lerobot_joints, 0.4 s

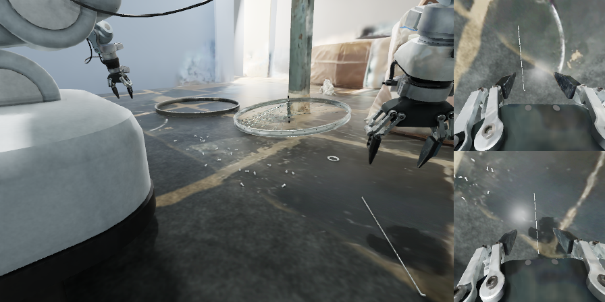R joints -65 19 5 79 27 -31 -41, 361 -518 158, 19 13 -97, 60 -80 1, 77. L joints 111 -26 -51 -88 -100 41 -23, 248 616 161, 22 10 -97, 55 -83 3, 78. Camera -118 -621 338, 59 72 -37, 77 -64 -1
{"right_j1.pos": -64.7, "right_j2.pos": 19.0, "right_j3.pos": 4.8, "right_j4.pos": 78.9, "right_j5.pos": 27.2, "right_j6.pos": -31.3, "right_j7.pos": -41.2, "right_grip.pos": 76, "left_j1.pos": 111.2, "left_j2.pos": -26.1, "left_j3.pos": -50.8, "left_j4.pos": -88.3, "left_j5.pos": -99.9, "left_j6.pos": 40.7, "left_j7.pos": -22.7, "left_grip.pos": 77}

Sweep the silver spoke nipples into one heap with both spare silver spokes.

{"right_j1.pos": -59.3, "right_j2.pos": 19.8, "right_j3.pos": 1.1, "right_j4.pos": 74.6, "right_j5.pos": 23.7, "right_j6.pos": -30.2, "right_j7.pos": -45.3, "right_grip.pos": 75, "left_j1.pos": 113.8, "left_j2.pos": -20.0, "left_j3.pos": -48.1, "left_j4.pos": -83.4, "left_j5.pos": -105.5, "left_j6.pos": 38.4, "left_j7.pos": -20.0, "left_grip.pos": 75}
